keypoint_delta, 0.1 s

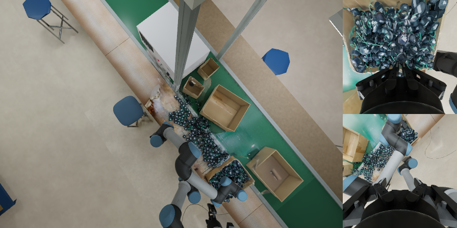R 218 830 -537, 0 100 0, -11 0 -99, 85. L 514 1305 -539, 0 100 0, -80 0 -60, 10. Camera 1510, 0 100 5, 100 0 0

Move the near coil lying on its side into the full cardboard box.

L499506500508500507492500495
